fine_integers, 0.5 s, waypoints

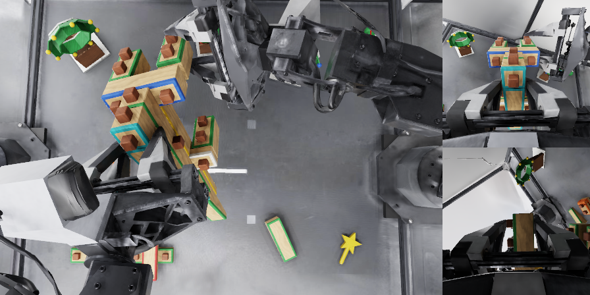R 161 42 316, 27 82 -51, -58 -29 -77, 43. L 33 74 363, 80 -2 -60, 16 -95 26, 31. Camera -7 -11 712, 9 -1 -100, 2 -100 1
16116,4225,31616,-19453,8129,931,4261,3336,7442,36291,26464,3940,13209,3138

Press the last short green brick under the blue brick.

15818,4164,31403,-19605,8203,954,0,3463,7408,36371,26419,4056,13337,0
